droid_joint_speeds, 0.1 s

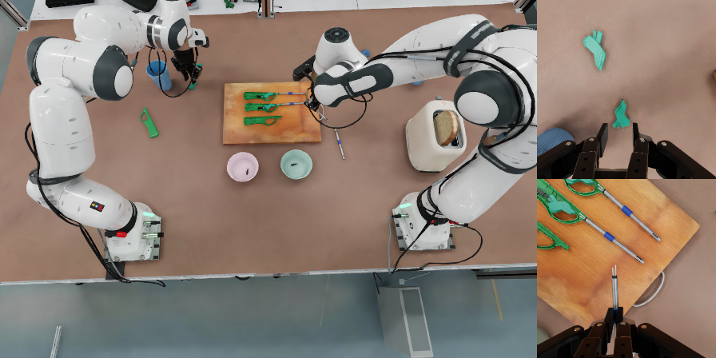R joints 41 14 1 -130 4 144 -2, 402 -167 104, -1 3 -100, 65 -76 -3, 9. L joints -25 38 7 -99 -3 126 13, 597 341 48, -14 7 -99, -50 -87 1, 34. Camera -230 25 1098, 33 0 -94, -4 -100 -1

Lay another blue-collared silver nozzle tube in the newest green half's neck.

[-0.04, 0.30, 0.24, 0.39, -0.13, -0.11, -1.20, 1.00, 0.01, 0.02, -0.01, 0.01, 0.00, 0.00, 0.00, 0.62]
